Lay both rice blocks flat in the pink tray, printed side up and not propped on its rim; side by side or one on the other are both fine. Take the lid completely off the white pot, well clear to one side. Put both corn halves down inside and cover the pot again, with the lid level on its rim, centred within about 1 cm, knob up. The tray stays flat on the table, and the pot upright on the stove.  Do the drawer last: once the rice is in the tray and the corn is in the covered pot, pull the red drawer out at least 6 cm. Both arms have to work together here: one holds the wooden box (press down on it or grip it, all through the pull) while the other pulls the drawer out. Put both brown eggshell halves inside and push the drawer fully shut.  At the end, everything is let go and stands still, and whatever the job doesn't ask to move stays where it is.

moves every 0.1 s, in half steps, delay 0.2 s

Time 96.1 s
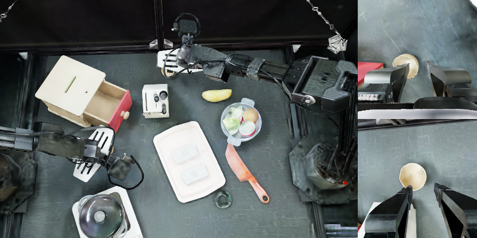C568 R502734389478588542597522505025 L449744323510597521544477587026

L496504501
L496504501
L497504500
L496504501
L496504501
L498504501
L498504501
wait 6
L498500501500500500475
L497500500500500500475
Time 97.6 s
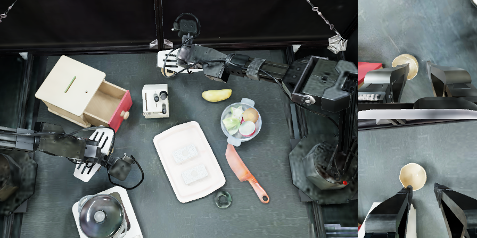C568 R502734389478588542597522505025 L449745324510597521543477587026

L497500500500500500488
hold
hold
hold
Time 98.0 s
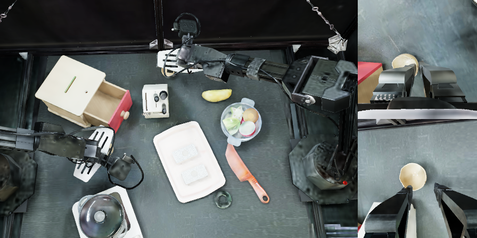C568 R502734389478588542597522505025 L449745324510597521543477587003

L498478497
L496454495
L500428493
L509412491
L513404488
L513430488
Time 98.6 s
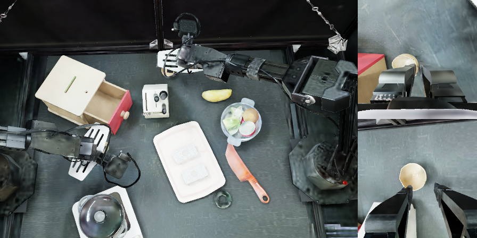C568 R502734389478588542597522505025 L446738323507597521543477588003

L514430492
L518418497
L518404497
L515428497
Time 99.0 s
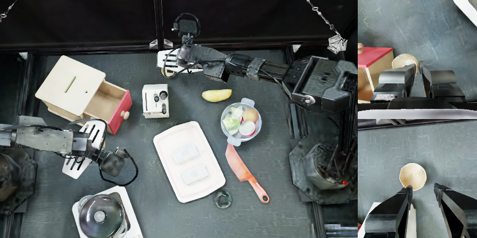C568 R502734389478588542597522505025 L446727323507597521543477588003

L527438517495502496498
L538442536492500499498
L547440555488496501498
L536456540493496500498
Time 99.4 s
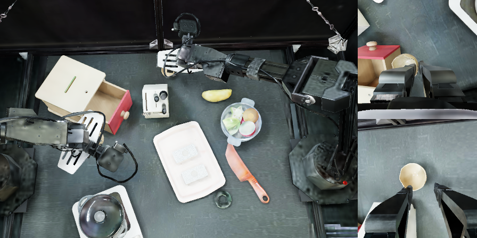C568 R502734389478588542597523505025 L448716324508598520544479587003

L528466549491498501498
L526472560490500503498
L524470579487496502498
L520474559492496499498
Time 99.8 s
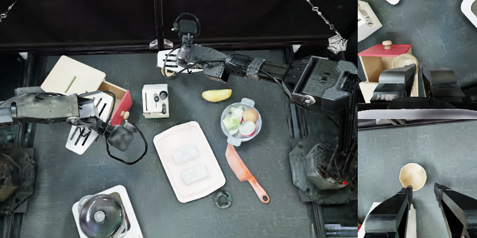C568 R502734389478588542597523505025 L452710332504599514543485589003

L504484554493498500498
L492490560490500503498
L480492576487498502498
L488490555492498499498
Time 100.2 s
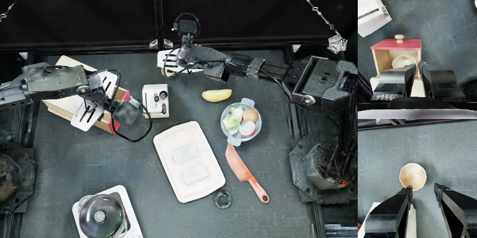C568 R502734389478588542597523505025 L453708343501600508541492591003

L493504542
L498520536498502497498
L501540532
L502554523
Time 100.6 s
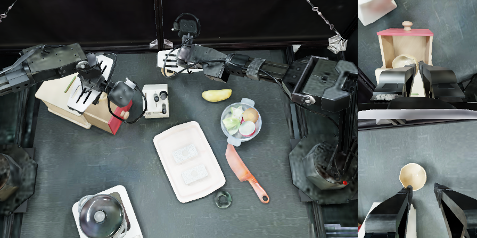C568 R502734389478588542597523505025 L449709352499600504540497592003

L505562511
L509564509
R500516503 L507564507
R499528508 L506560508
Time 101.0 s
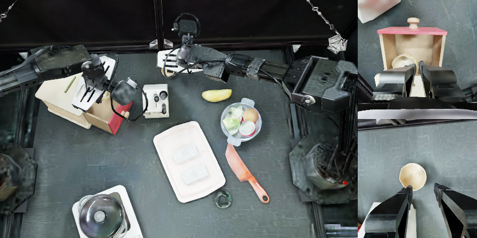C568 R502734389478588542597523505025 L449718356500600503540497592003

R501524509 L505540506
R500526507 L505534506
R500528507 L504534505
R499528506 L506534505
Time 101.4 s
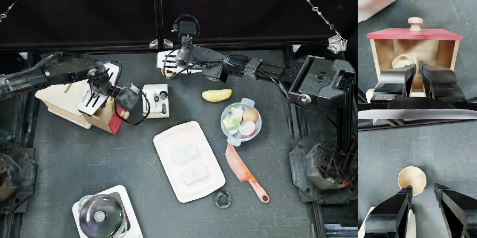C568 R502737390477588542597523504025 L449729357500600503540497592003

R501522504 L504524505
R502518503 L502520503
R501516502 L504516502
R501516502 L504516505
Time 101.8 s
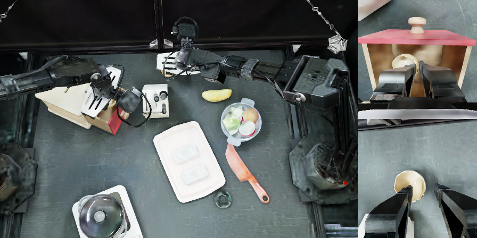C568 R502741391477588542597523504025 L450734358500600503540497592003

R501516502 L504514505
R501514502 L502516503
R502514503 L502514503
R503510500 L504510502
